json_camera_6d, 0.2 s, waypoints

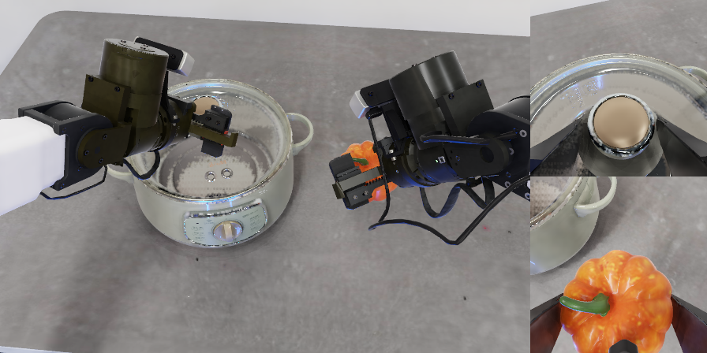R 132 -7 593, -25 9 96, 90 -34 27, 75. L -83 -83 632, 36 -21 91, 90 35 -28, 58. Camera 623, 0 -62 -79
{"right": {"position": [0.132, -0.007, 0.593], "rotation": [-0.354, -0.935, -0.001, 0.901, -0.341, 0.267], "gripper": 0.075}, "left": {"position": [-0.083, -0.083, 0.632], "rotation": [0.257, -0.915, -0.311, 0.895, 0.347, -0.279], "gripper": 0.058}}

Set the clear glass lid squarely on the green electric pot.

{"right": {"position": [0.114, -0.015, 0.580], "rotation": [-0.423, -0.906, -0.010, 0.860, -0.405, 0.312], "gripper": 0.062}, "left": {"position": [-0.083, -0.083, 0.632], "rotation": [0.257, -0.915, -0.312, 0.895, 0.347, -0.280], "gripper": 0.057}}
